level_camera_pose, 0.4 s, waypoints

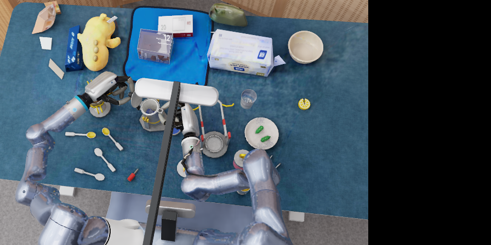R -75 1393 514, -94 -2 34, 34 15 93, 15, tips -14 103 112, -32 120 135, -27 82 75, -44 82 67, -61 88 57. L -169 1357 558, 94 3 -35, 35 -24 90, 15, tips 29 97 109, 58 118 132, 54 83 87, 90 89 99, 80 91 59. Camera 1505, 0 95 32, 100 0 0
R481848379406498534534515593015t500500500i500500500m500500500r500500500l500500500 L458839390594503465535476590015t500500500i500500500m500500500r500500500l500500500

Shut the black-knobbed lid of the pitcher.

R481848379406498534534515593000 L459838389593514465537475589000
